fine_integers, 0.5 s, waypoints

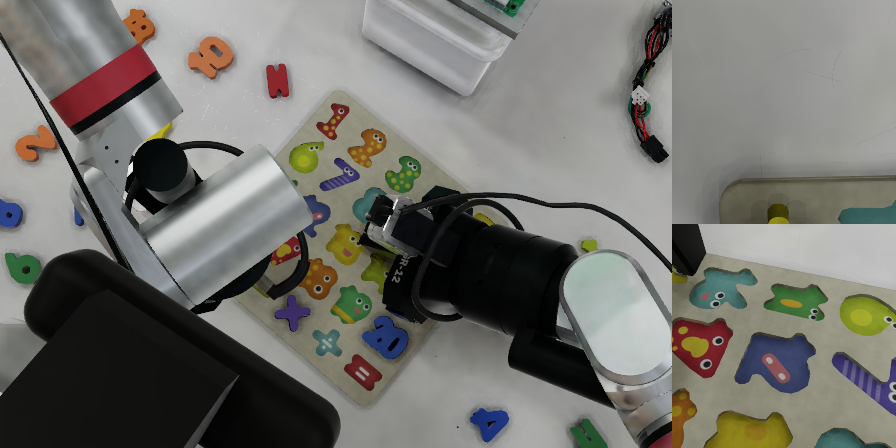R 282 -9 20, -10 81 -57, 99 13 1, 0. L 190 109 30, 3 14 -99, 99 -13 1, 32. Camera 148 -45 826, 15 10 -98, 54 -84 0
28232,-906,2001,-15130,-17355,-8019,0,18956,10882,2968,-22901,-20141,-1691,3207

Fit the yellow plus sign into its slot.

28131,-1128,1711,-15207,-17356,-7970,0,18845,10831,2287,-22874,-20162,-1639,2172
